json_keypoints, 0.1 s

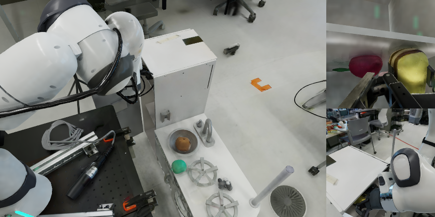R 551 469 251, 72 31 -62, -40 92 0, 44. Camera 312 -354 1029, 21 58 -78, 94 -34 0
{"arm": {"points": [464.9, 431.8, 324.6, 564.0, 440.3, 250.4, 538.9, 498.7, 250.7]}}

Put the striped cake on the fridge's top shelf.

{"arm": {"points": [467.5, 432.9, 324.7, 557.7, 460.4, 249.5, 547.8, 482.4, 249.4]}}
